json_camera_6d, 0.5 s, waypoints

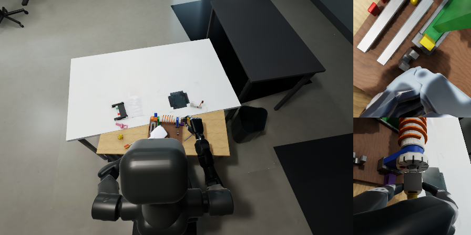R 60 18 1159, -67 -23 71, 4 -96 -28, 25, tips -22 106 164, -24 151 181, -27 98 112, -46 102 113, -63 103 107. L -105 122 1187, 6 34 94, 80 -58 16, 0, tips 47 118 156, 48 146 158, 42 111 103, 62 113 95, 77 117 89. Camera 1125, 2 -47 -88
{"right": {"position": [0.060, 0.018, 1.159], "rotation": [-0.745, 0.157, -0.649, 0.039, -0.960, -0.277], "gripper": 0.025, "thumb": [-0.022, 0.106, 0.164], "index": [-0.024, 0.151, 0.181], "middle": [-0.027, 0.098, 0.112], "ring": [-0.046, 0.102, 0.113], "little": [-0.063, 0.103, 0.107]}, "left": {"position": [-0.105, 0.122, 1.187], "rotation": [-0.599, -0.739, 0.307, 0.798, -0.581, 0.158], "gripper": 0.000, "thumb": [0.047, 0.118, 0.156], "index": [0.048, 0.146, 0.158], "middle": [0.042, 0.111, 0.103], "ring": [0.062, 0.113, 0.095], "little": [0.077, 0.117, 0.089]}}

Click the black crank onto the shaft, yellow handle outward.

{"right": {"position": [0.047, 0.017, 1.159], "rotation": [-0.741, 0.155, -0.654, 0.036, -0.963, -0.269], "gripper": 0.000, "thumb": [-0.022, 0.106, 0.164], "index": [-0.024, 0.151, 0.181], "middle": [-0.027, 0.098, 0.112], "ring": [-0.046, 0.102, 0.113], "little": [-0.063, 0.103, 0.107]}, "left": {"position": [-0.106, 0.130, 1.194], "rotation": [-0.598, -0.735, 0.318, 0.800, -0.571, 0.186], "gripper": 0.000, "thumb": [0.047, 0.118, 0.156], "index": [0.048, 0.145, 0.158], "middle": [0.042, 0.111, 0.102], "ring": [0.062, 0.113, 0.095], "little": [0.077, 0.117, 0.089]}}
